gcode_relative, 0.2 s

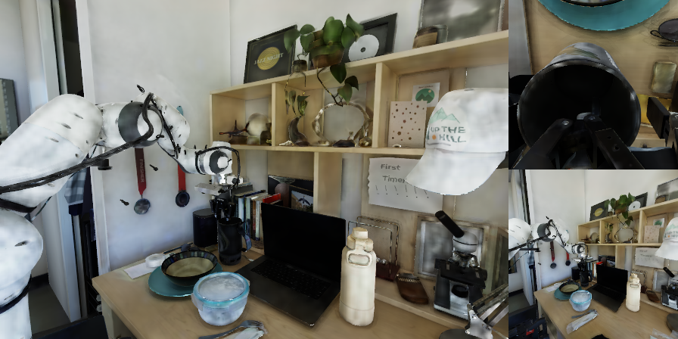R 662 304 161, 0 0 -100, -17 99 0, 50. Camera 95 -565 515, 65 75 -12, 76 -65 0

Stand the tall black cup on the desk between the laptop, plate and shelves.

G91 G1 X-0.8 Y0.2 Z22.0 A0.0 B0.0 C0.0 S49.8
